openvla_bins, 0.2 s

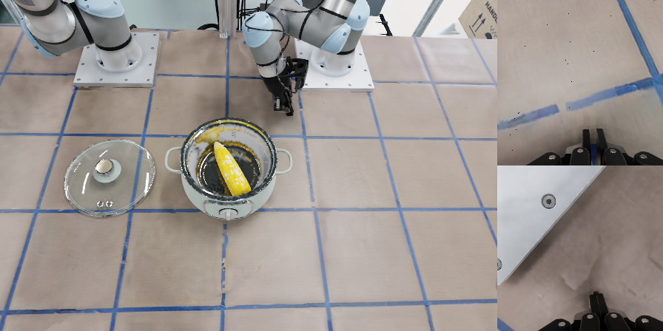R -646 -442 1118, -5 49 87, -69 61 -39, 3. L 129 -172 1012, 36 55 75, -26 84 -48, 10. Camera 804, 6 -49 -87

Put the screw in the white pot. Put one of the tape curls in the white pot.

130 115 105 128 128 128 0 125 114 106 128 128 128 0
